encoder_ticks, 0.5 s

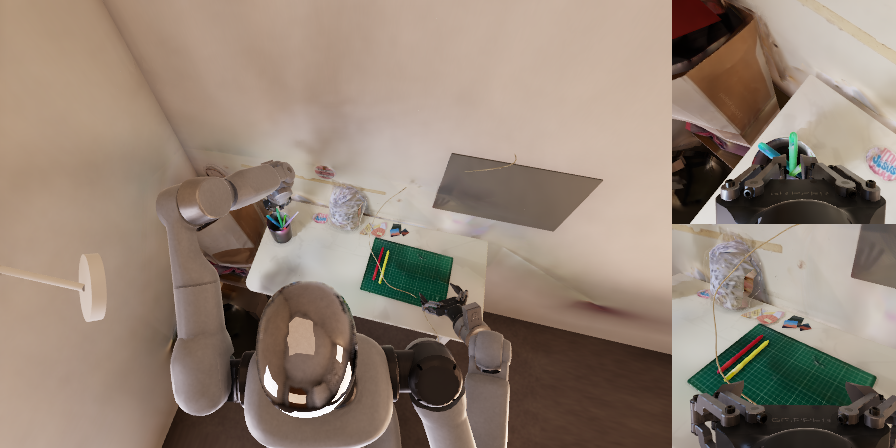R joints -121 74 72 134 20 -32 -38, 297 -347 163, 79 21 -58, 25 -97 -1, 102. L joints -50 -83 129 -76 161 16 -38, 618 160 156, 26 15 -95, 37 -93 -4, 15. Camera -121 -45 1330, 50 0 -87, -4 -100 -2
675,2885,2862,3574,2272,1689,1611,102,1478,1106,3519,1178,3882,2231,1617,15

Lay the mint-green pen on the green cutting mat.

675,2885,2862,3574,2272,1689,1611,102,1542,1087,3539,1259,3866,2231,1625,16
